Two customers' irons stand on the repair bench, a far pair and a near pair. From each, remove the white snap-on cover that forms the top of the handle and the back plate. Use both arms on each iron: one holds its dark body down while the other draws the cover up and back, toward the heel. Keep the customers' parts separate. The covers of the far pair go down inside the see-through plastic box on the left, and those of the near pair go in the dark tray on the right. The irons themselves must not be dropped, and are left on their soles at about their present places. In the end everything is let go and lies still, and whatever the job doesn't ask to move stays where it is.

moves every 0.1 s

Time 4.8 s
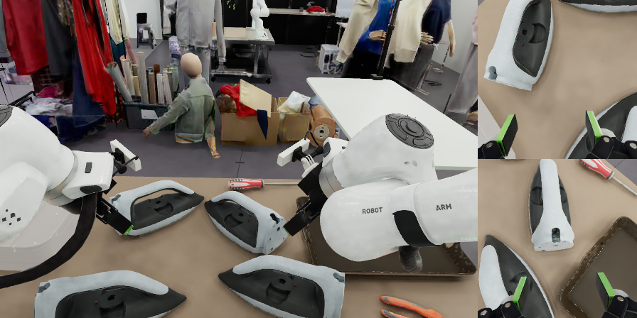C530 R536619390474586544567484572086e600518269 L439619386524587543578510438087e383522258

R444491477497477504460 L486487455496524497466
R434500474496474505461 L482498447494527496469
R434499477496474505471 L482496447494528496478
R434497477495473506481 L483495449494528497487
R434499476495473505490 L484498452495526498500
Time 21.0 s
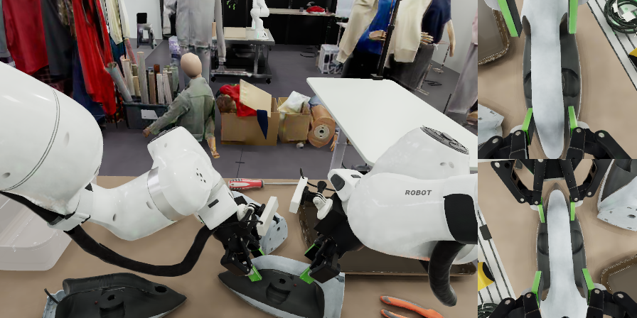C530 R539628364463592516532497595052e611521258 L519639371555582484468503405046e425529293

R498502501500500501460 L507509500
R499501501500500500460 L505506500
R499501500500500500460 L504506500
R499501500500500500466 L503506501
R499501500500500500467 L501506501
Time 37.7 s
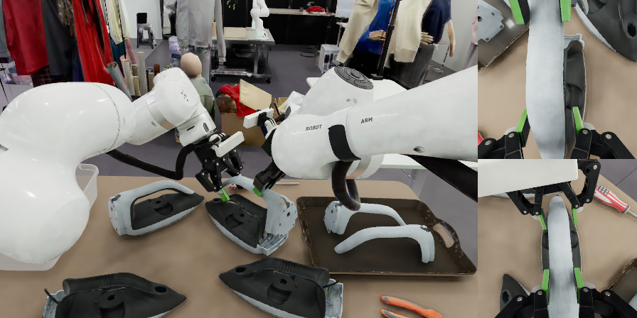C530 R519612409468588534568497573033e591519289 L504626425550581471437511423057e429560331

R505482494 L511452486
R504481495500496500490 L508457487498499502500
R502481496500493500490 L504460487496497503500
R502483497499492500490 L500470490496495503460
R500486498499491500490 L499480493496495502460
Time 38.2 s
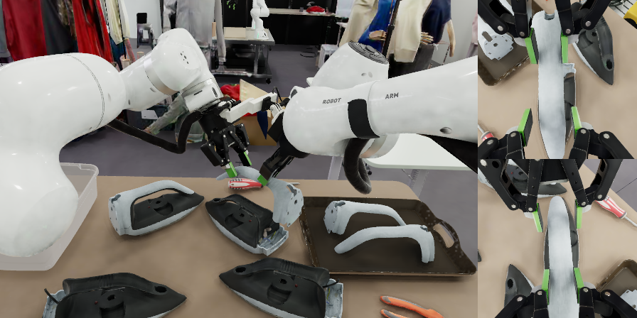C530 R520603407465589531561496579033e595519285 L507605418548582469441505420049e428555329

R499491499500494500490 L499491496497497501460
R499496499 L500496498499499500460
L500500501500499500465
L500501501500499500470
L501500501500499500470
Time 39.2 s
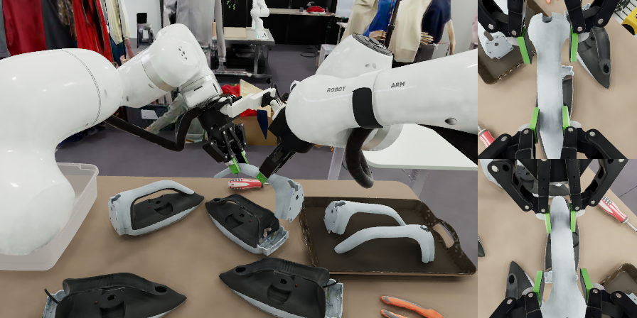C530 R520600407464588529557496582055e596519284 L507604418548582469443502418031e427553327

R511476492499500500508 L496500499500499499490
R514469491 L491500499500497499490
R509473493 L476500498500490500490
R504482497500499500500 L465501497500485500490
R491500507502494500500 L448500493500479500490
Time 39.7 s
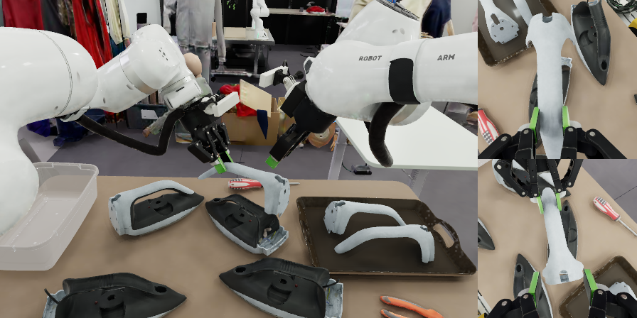C530 R524588403463588529557497582059e601518279 L498603418552582475455502411031e423543321

R482509514503490500500 L439501492500474500490
R472518521503487501500 L434501492501472500490
R469520524504485501500 L435502491501472500490
R468519524504485501500 L435502493500472500490
R469518523504485501500 L435501494500473500490
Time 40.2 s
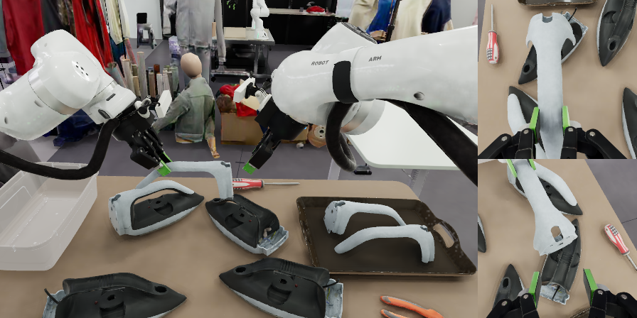C530 R511597412457587525535490593059e591520291 L463603415558582504505502400031e402524297

R469519524504484501500 L434500494500473500490
R469519524504484501500 L434500494500472500490
R469519523503485502500 L434501493500472500490
R468518522503485502500 L434501494500472501490
R469519523504484503500 L434500494500472501490
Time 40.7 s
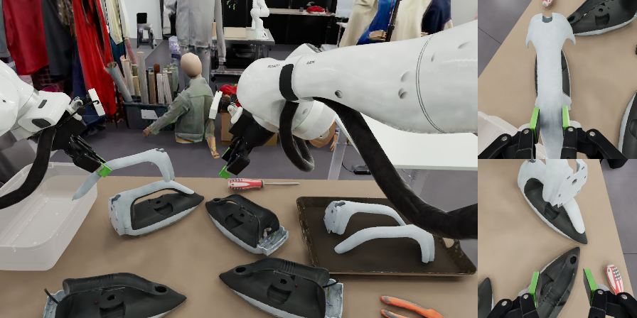C530 R495607422450585518507483598059e577527306 L427604412548581532554501416031e382520277

R469520524504484503500 L434500494500472500490
R469519524503485503500 L433501494500472500490
R469518524503485503500 L433501494500472500490
R469517522503485504500 L434500495499472500490
R470518521502485504500 L434500494499472500490
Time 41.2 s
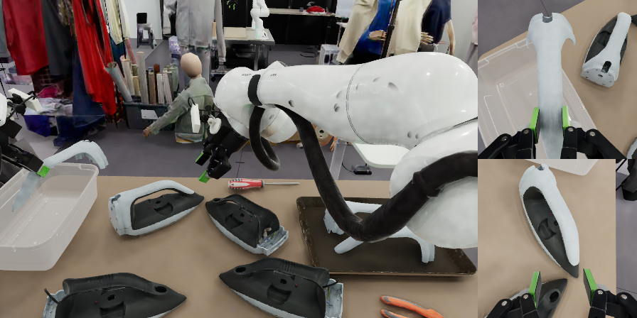C530 R477619434442581507477476594059e566542323 L387604409523581553592500460031e379521262

R478513517501489503500 L441500495499475501490
R485507513501493502500 L450500496500479501490
R494501505501497501500 L467500498500485500490
R498499501 L477500499500490500490
L491500500500496500490
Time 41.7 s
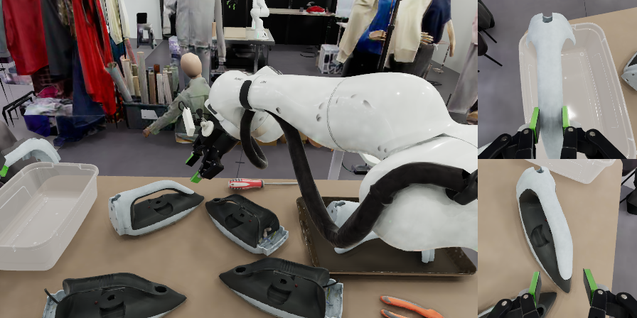C530 R472622438440580503469474591059e563550330 L368603407507582557599500488031e384521259

L496500501
hold
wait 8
L500506500
L501512500
L501526500
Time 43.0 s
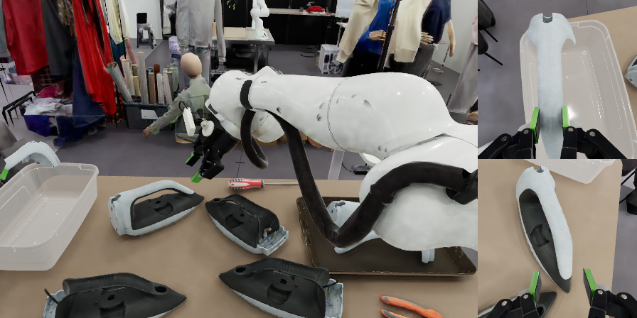C530 R472622438440580503469474591059e563550330 L367606407507582557599500489031e384521261

L502534500
L501541500
L501542501
L500540501
L500537501
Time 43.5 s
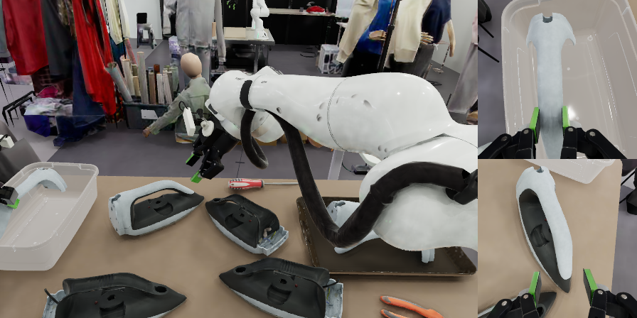C530 R472622438440580503469474591059e563550330 L368628407506582557599500489031e381520274

L500527501
L500520500
L500510500500501500514
L500505500500501500514
L500501501500500499514
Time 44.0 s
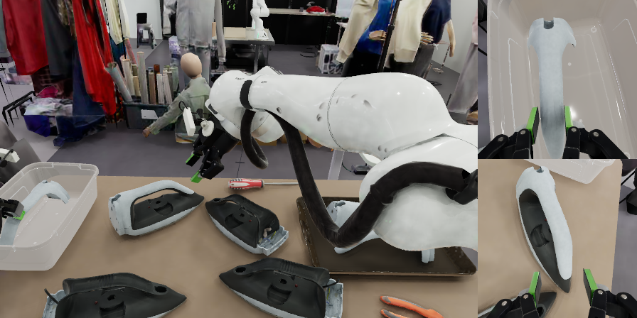C530 R472622438440580503469474591059e563550330 L368635407506582557599501488037e380521280

L501501500500500499508
hold
hold
hold
L500492499
L500484499
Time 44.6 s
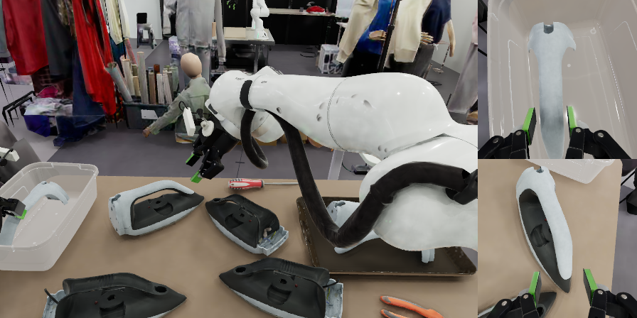C530 R472622438440580503469474591059e563550330 L368634408507582557599500488045e380521279

L503467499499501500500
L506457499499502500500
L522462503498507500510
L537475506496513500510
L555491513495518501507
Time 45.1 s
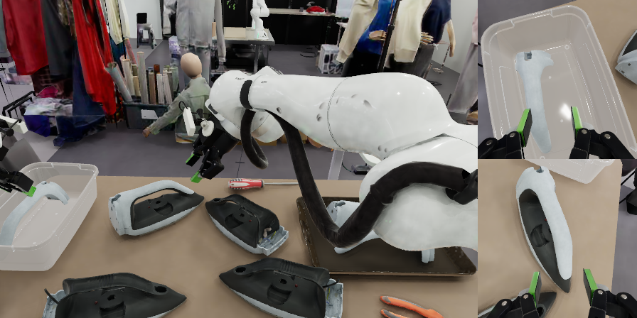C530 R472622438440580503469474591059e563550330 L380617410515584553596500473055e382520270

L561496516495520501500
L564500517494521501500
L563499517495521501500
L562498517495521502500
L562499516495522502500
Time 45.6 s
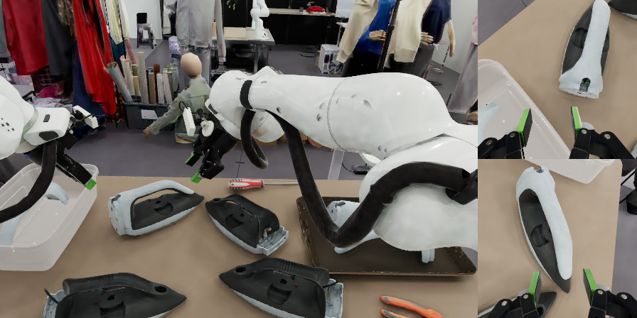C530 R472622438440580503469474591059e563550330 L415617418530588535578499437055e388521283

L560499516495521502500
L557498516495519502500
L540499511497513502500
L525499508498509501500
L507499502499504500500
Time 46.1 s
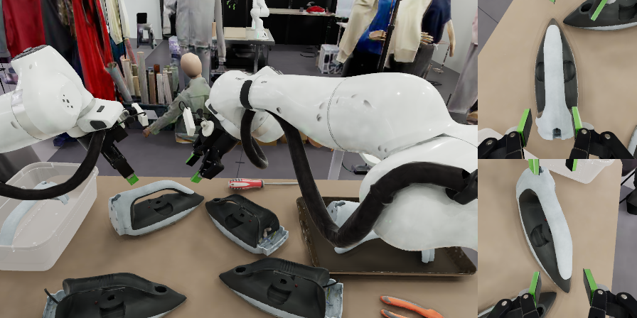C530 R472622438440580503469474591059e563550331 L437616424535591522558497419055e398523296

hold
hold
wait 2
R497505501 L501504500
R493510502 L502508501
R485520503 L506516503
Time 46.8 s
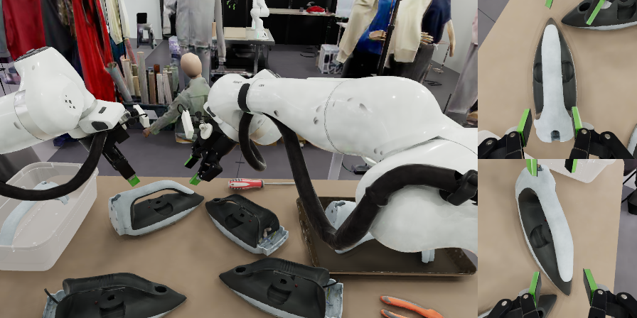C530 R470625438440580502469474591059e562553332 L438618424535591521558496419055e399524297

R480525503 L508522505
R478527503500500500500 L509522505
R480524503 L507519505
R485518503 L505510504
R488514501 L503506503
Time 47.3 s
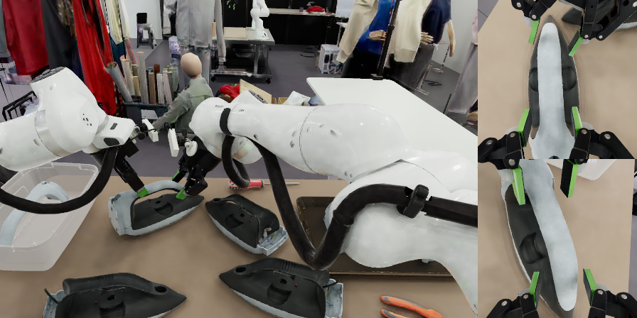C530 R461638439439579501469474591059e557562336 L441627426535591521558496419055e403526302

R491509500 L501502502500500500460
R493507501 L500501501500500500460
R496506501 L500500501501500500460
R497505501 L500500501501500500460
R499505500 L500500500500500500466
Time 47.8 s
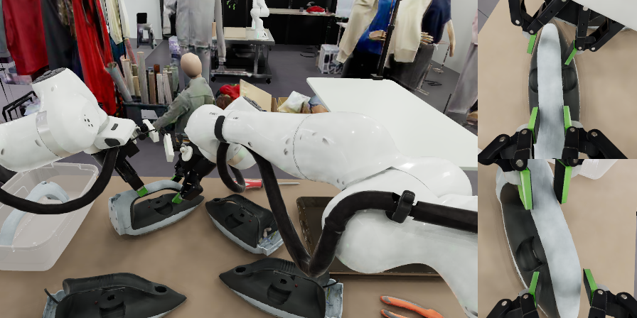C530 R458641439439579502469474591059e556565336 L442628426535591521558497419034e403526302

R500506500 L500500500500500500467
R501508499 L500500500500500500467
R501510499
R502511499
R502511499
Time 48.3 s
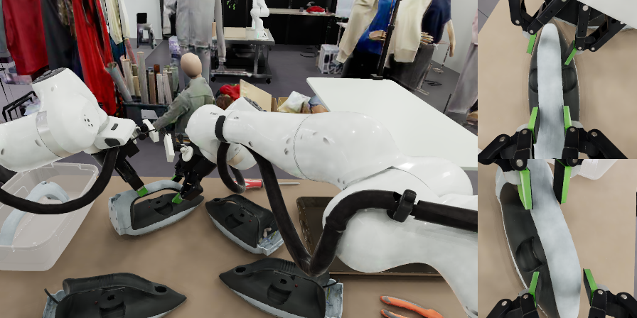C530 R458641439439579502469474591059e556565337 L442628426535591521558497419034e403526302

R502511499
R502512499
R502511499
R502511499
R502512499
R502511499
R502511499
R502512499
R502511499 L500498500
R502511499 L499497500
R502512499 L498495499
R502511499 L497494499
R502511499 L495492498
R501512499 L495490497
R500508500 L496485496
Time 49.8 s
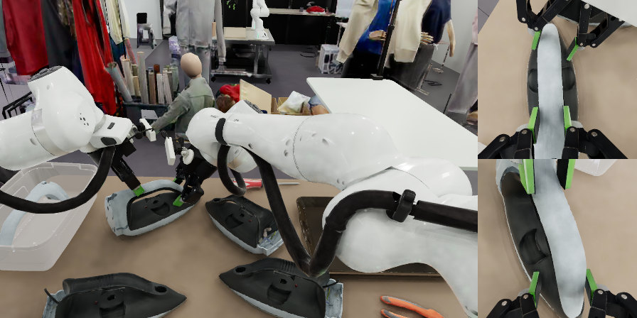C530 R459643439439579501469474591060e556566337 L440626425535591521558497419034e402525301

R499503500 L497482496
R500502500 L497483497
L497487497
L499495498
L500497499
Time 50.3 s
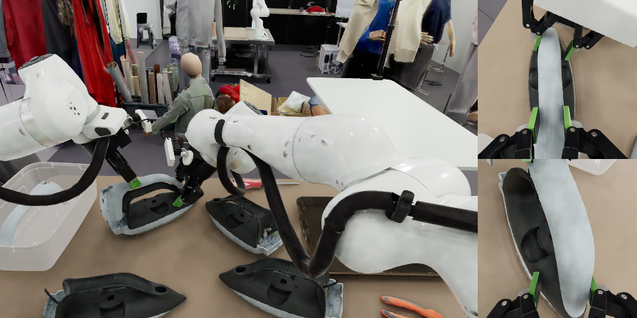C530 R459644439439580502469474591060e556566337 L438620424535591522558497419034e400524298

hold
hold
hold
R504494499 L499495499
R508487499 L497491498
R518472499 L494481496
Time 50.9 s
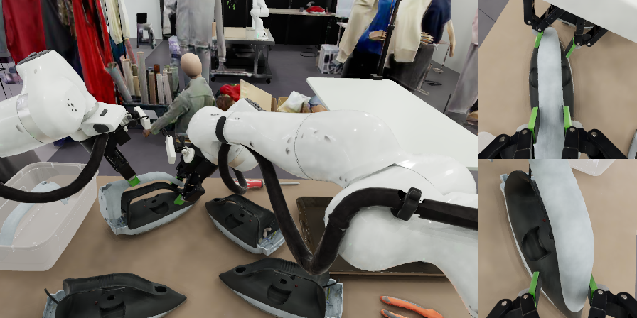C530 R460642439440580503469474591060e556564336 L438619424535591521558497419034e399524297

R526462499 L492475495
R531456498 L485469492500497500490
R531456496 L479469491500494501490
R529464489 L467475487500488501490
R528471482 L460481485500483501490
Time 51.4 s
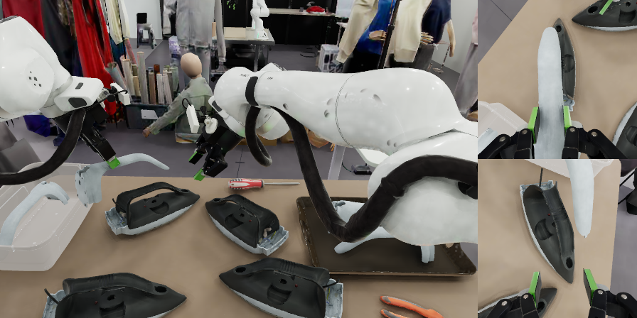C530 R476619437440580502469474591060e566547329 L426603420531591526569497428034e391521286

R527480472 L450491484501478501490
R526484467 L447495483501475501490
R524488468 L444500483501474502490
R521489471 L445501483501473502490
R513493482 L452501485501477502490
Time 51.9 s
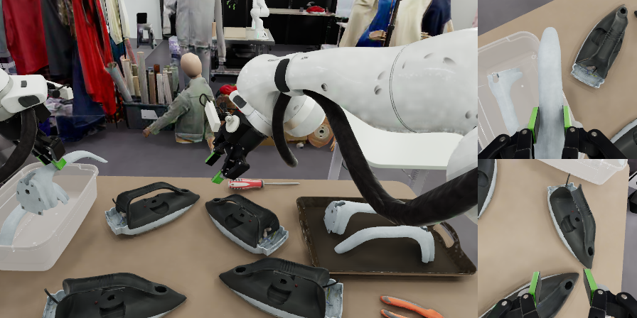C530 R487612423440580502469474591060e575533316 L399601412516591537593498464034e383520270

R507496490 L459501487501481501490
R501499498 L473500492501487501490
L483500495500491501490
L496500498500496500490
hold
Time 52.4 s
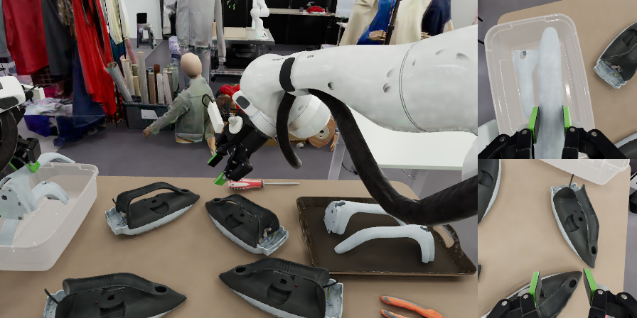C530 R489611421440580502469474591060e576531314 L386601408506591540599500486034e383520264

hold
hold
hold
L500506499
L500512498
L500525499
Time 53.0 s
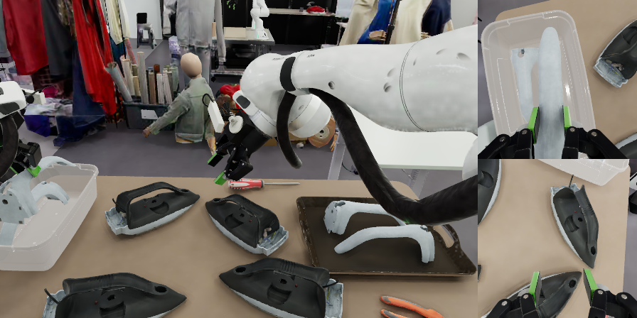C530 R489611421440580502469474591060e576531314 L386604407506591540599500485034e384520265

L499534500
L499543501
L500543501
L501540502
L500537502
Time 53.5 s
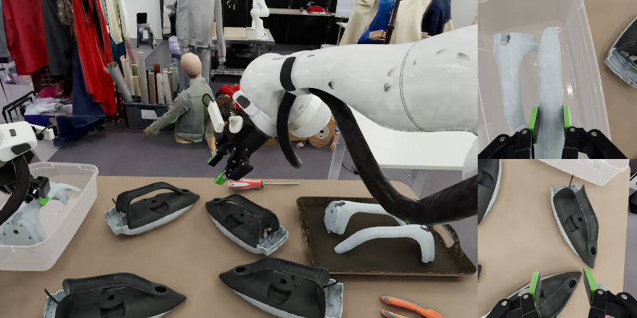C530 R489611421440580502469474591059e576531314 L386623406506591540599500485034e385520272

L500528502
L500521502
L501510502500500500514
L500506502500500500512
L500501501500500500512
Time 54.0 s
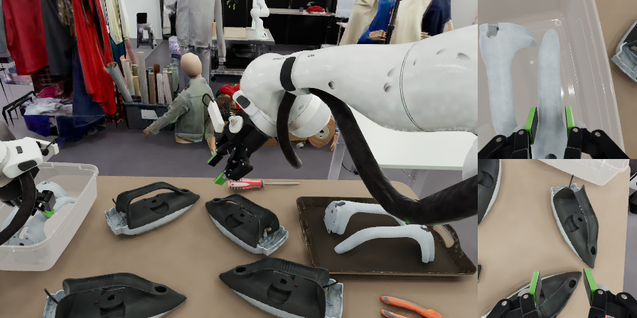C530 R489611421440580502469474591059e576531314 L386633406506591540599500485040e386520278

L500501501500500500506
hold
hold
L500495501
L500488501
L500472500
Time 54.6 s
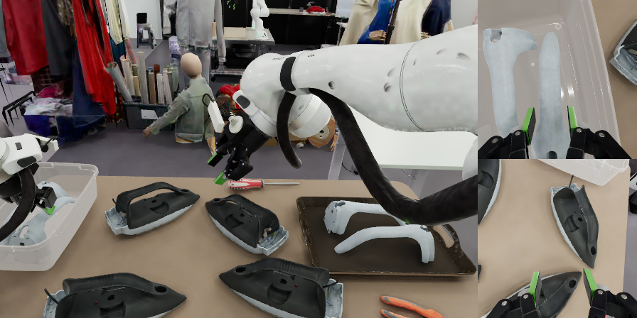C530 R489611421440580502469474591059e576531314 L386629407506591541599500485046e386520277

L499461498
L498456498
L499459498
L500471499
L500482499
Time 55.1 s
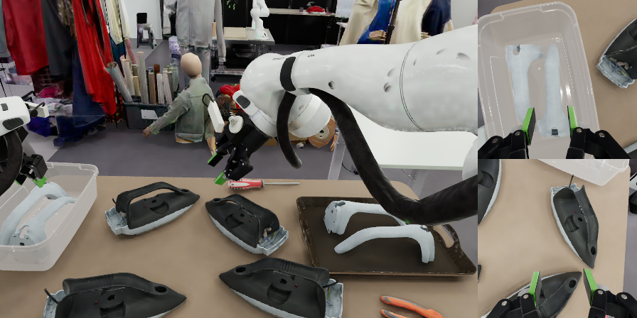C530 R489611421440580502469474591059e576531314 L386610407506591541599500485046e384520266

L499494499
hold
hold
hold
hold
hold
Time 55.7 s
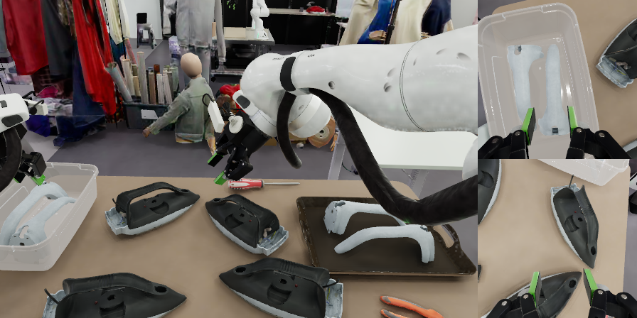C530 R489611421440580502469474591059e576531314 L386609407506591540599500485046e384520266

hold
hold
hold
hold
hold
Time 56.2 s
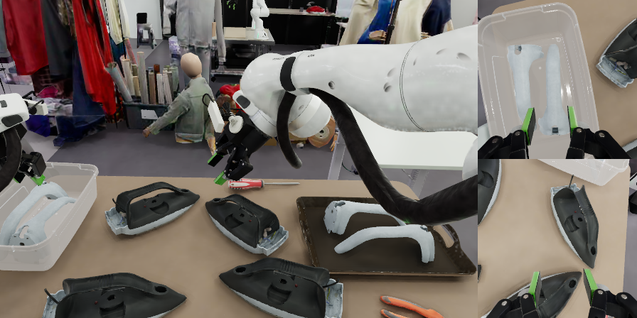C530 R489611421440580502469474591059e576531314 L386609407506591540599500485046e384520266

hold
hold
hold
hold
hold
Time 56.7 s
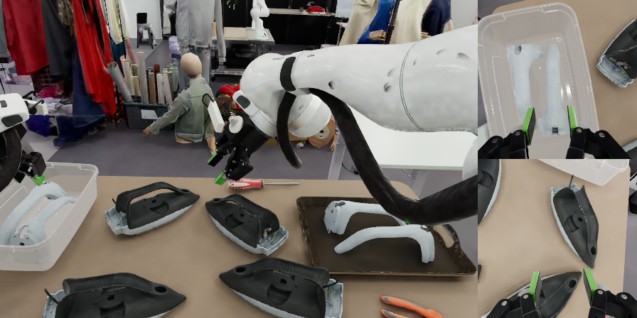C530 R489611421440580502469474591059e576531314 L386609407506591540599500485046e384520266

done
